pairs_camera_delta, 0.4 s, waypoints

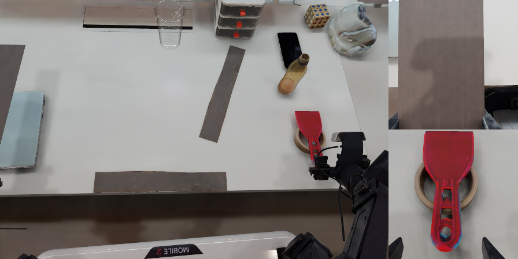R 358 75 843, -9 -33 94, 100 -1 9, 63. L -463 104 670, -10 -4 99, 100 1 10, 64. Camera 859, 7 -41 -91

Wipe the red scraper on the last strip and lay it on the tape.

R: position x=-3 y=+1 z=+59 rotation rx=+0.4 ry=+0.3 rz=+0.7 grip=-1 | L: position x=+0 y=+0 z=+0 grip=-15
